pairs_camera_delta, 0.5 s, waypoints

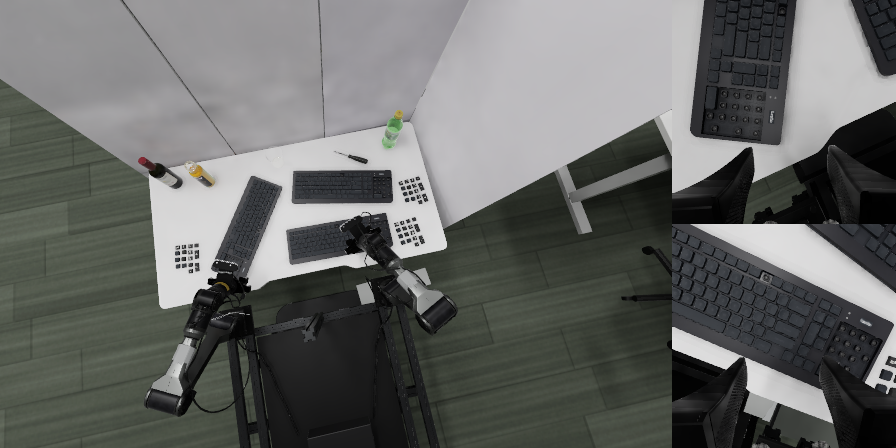R 82 53 1103, -16 -3 99, 82 -56 12, 58. L -357 198 1074, 6 -8 99, 98 18 -4, 58. Camera 1230, 0 -21 -98

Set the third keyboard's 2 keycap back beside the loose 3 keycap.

R: position x=+0 y=+0 z=+0 rotation rx=+0.0 ry=+0.1 rz=-0.1 grip=+1 | L: position x=+0 y=+1 z=-3 rotation rx=+0.0 ry=-0.1 rz=+0.5 grip=+1
